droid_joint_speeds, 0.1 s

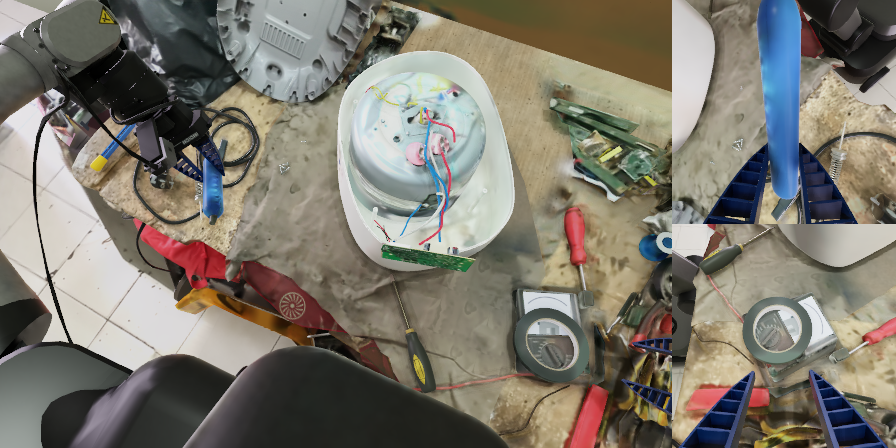R joints 44 -124 -11 -79 10 -71 -34, 307 -402 138, 6 59 -81, 100 -8 1, 54. L joints -76 87 -89 -68 -36 -81 60, 349 337 99, -14 -57 -81, -70 63 -32, 28. Camera 134 4 769, 30 13 -95, 39 -92 0

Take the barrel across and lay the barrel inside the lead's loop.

[0.05, 0.00, -0.02, 0.07, 0.00, -0.02, 0.00, 0.46, -0.15, -0.02, 0.21, -0.09, -1.08, 0.10, -0.08, 1.00]
